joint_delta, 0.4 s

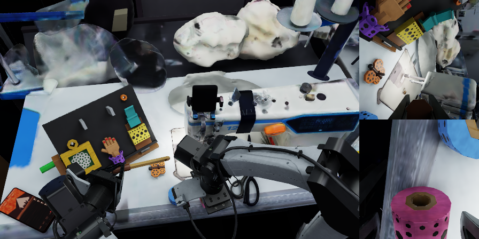R joints 47 95 57 -51 0 -56, 190 -8 37, 1 1 -100, 97 23 2, 76. L joints 36 40 23 -25 53 -52, 241 216 157, 83 -39 -40, 34 -21 92, 17. Camera -95 109 820, 58 -7 -81, -13 -99 0

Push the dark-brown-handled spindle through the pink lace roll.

R499516495516501499500 L500500500500500500485
